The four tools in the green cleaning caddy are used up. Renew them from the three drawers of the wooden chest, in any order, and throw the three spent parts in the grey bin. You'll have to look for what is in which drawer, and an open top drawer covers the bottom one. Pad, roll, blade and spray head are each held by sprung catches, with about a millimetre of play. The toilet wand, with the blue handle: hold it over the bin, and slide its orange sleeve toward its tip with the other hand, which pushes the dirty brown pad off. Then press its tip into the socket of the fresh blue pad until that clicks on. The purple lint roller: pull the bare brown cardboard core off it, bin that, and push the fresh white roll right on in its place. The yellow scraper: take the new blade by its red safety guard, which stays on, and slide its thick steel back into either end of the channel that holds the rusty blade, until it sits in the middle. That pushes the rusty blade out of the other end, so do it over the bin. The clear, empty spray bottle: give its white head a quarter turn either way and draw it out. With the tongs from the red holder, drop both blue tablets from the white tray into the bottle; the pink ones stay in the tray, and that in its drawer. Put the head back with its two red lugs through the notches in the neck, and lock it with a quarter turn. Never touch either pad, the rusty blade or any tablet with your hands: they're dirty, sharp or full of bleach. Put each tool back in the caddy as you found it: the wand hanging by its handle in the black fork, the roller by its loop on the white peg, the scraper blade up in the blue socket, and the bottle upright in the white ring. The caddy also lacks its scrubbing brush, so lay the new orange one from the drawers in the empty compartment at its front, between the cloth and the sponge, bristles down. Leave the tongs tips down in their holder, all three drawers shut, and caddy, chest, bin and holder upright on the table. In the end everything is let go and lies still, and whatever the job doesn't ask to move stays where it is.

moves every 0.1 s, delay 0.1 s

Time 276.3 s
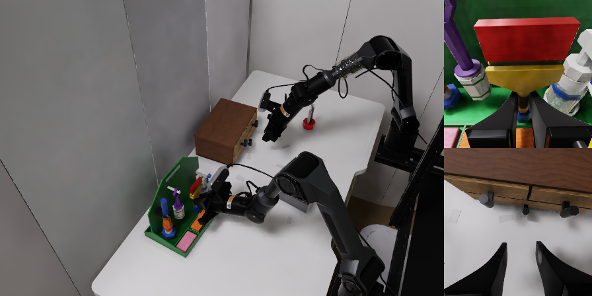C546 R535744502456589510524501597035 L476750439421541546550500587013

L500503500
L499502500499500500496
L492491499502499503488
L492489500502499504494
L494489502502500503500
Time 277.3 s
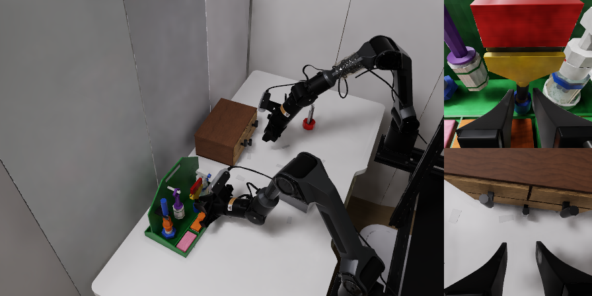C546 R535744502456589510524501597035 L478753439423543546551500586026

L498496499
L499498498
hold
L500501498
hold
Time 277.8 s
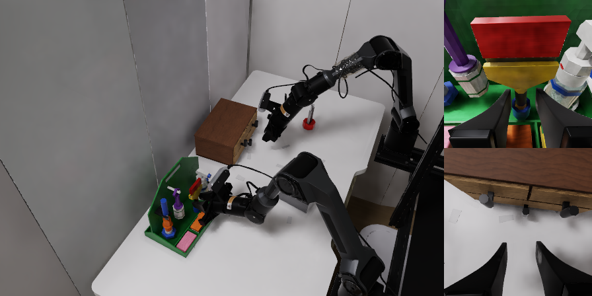C546 R535744502456589510524501597035 L477751439422542546551500586030

hold
hold
hold
L504499498
L508497496
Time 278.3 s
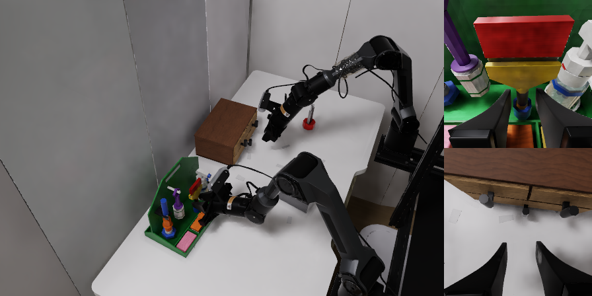C546 R535744502456589510524501597035 L477751439422542546550500586030

L515495492
L519495491
L519495491
L516496493
L513496494
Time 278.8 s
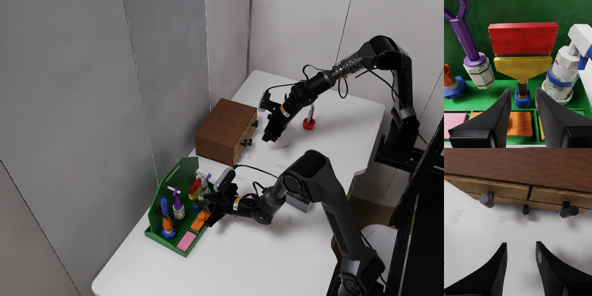C546 R535744502456589510524501597035 L482748436421542546550501586030

L512497495
L511498495
L510499495
L510499495
L510499496
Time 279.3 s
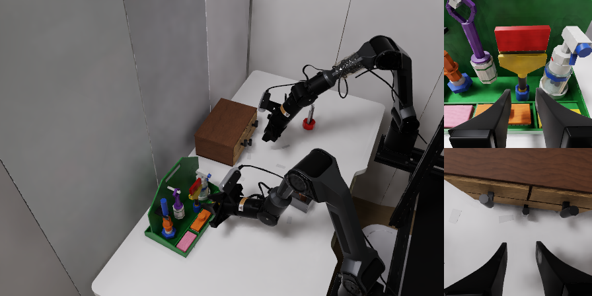C546 R535744502456589510524501597035 L485746434421542546550501586030

L508501498
L505502499
L504502499
L504502499
L503503499
L503503499
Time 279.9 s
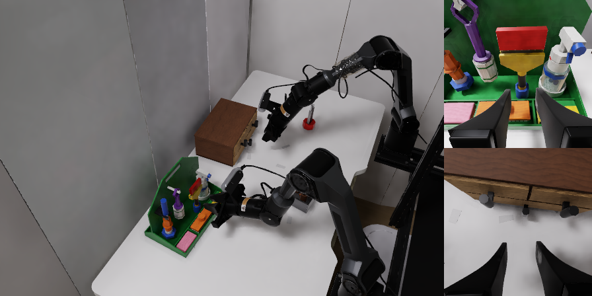C546 R535744502456589510524501597035 L486745433421541546551501586030

L503502500
L502502500
hold
hold
hold
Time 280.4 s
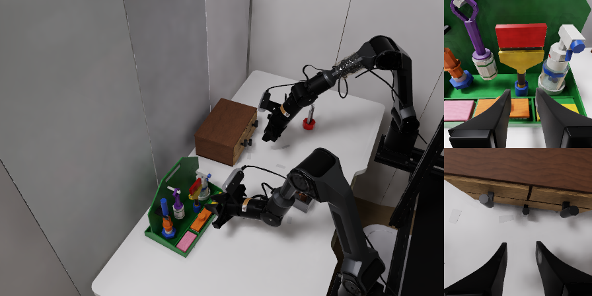C546 R535744502456589510524501597035 L487746433421542546551501586030

hold
hold
hold
hold
hold
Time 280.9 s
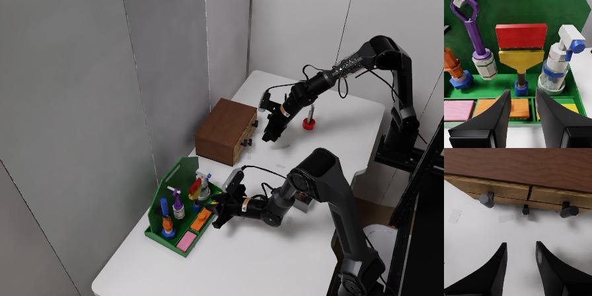C546 R535744502456589510524501597035 L487746433421542546550500586030

hold
hold
hold
hold
hold
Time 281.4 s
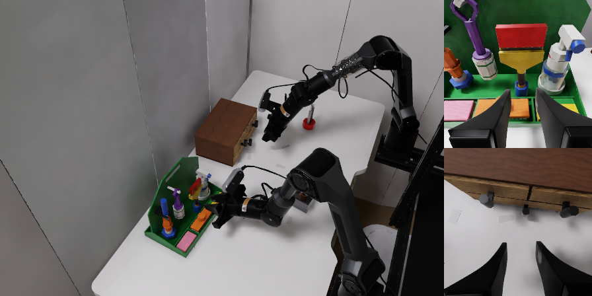C546 R535744502456589510524501597035 L487746433421542546550500586030

done
